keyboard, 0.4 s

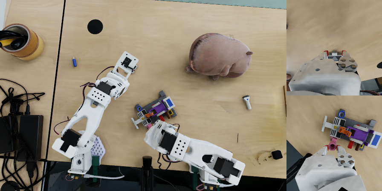R 31 589 -30, -15 99 7, 68 5 73, 18. L -72 632 133, 18 92 35, -84 -4 53, 29. Camera 669, 0 99 12, 100 0 0

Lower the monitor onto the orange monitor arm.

R> f7 s2 q1 x13 L> d10 f10 w19 k1 x1
